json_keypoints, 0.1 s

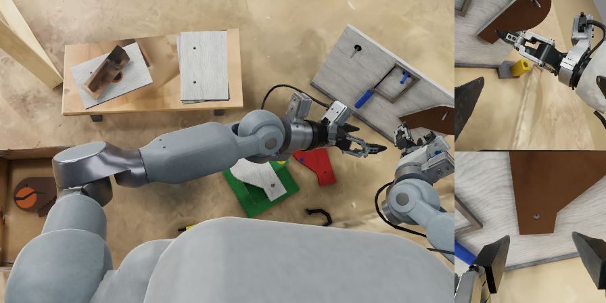R 412 -413 161, 70 -27 -67, -57 -77 -29, 62. L 356 -275 263, 15 -91 -39, -58 -40 71, 101. Camera 103 41 1190, 20 2 -98, 11 -99 0
{"right": {"points": [328.0, -380.2, 241.1, 435.0, -381.1, 173.0, 388.0, -444.3, 149.6]}, "left": {"points": [337.5, -166.2, 309.1, 320.9, -299.5, 305.5, 390.7, -251.1, 219.6]}}

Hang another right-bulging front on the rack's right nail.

{"right": {"points": [328.1, -379.6, 241.3, 435.5, -380.4, 173.4, 387.8, -444.3, 149.7]}, "left": {"points": [344.9, -114.1, 310.5, 294.9, -236.0, 283.5, 390.6, -200.3, 217.9]}}
